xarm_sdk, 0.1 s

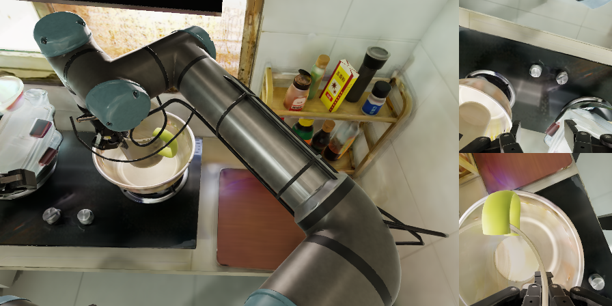R 421 253 347, 10 -4 -99, -93 36 -11, 6. L 261 407 407, 45 3 -89, -27 96 -10, 56. Camera 12 36 919, 57 -5 -82, 2 -100 7
right.set_servo_cartesian([421.3, 253.5, 347.4, -173.9, -0.1, -111.4])
right.set_gripper_position(59)
left.set_servo_cartesian([261.2, 406.7, 406.8, -173.6, 26.2, -161.7])
left.set_gripper_position(544)

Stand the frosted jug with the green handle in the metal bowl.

right.set_servo_cartesian([420.4, 252.3, 328.0, -173.9, 0.1, -111.5])
right.set_gripper_position(0)
left.set_servo_cartesian([261.1, 406.7, 406.9, -173.6, 26.1, -161.7])
left.set_gripper_position(545)
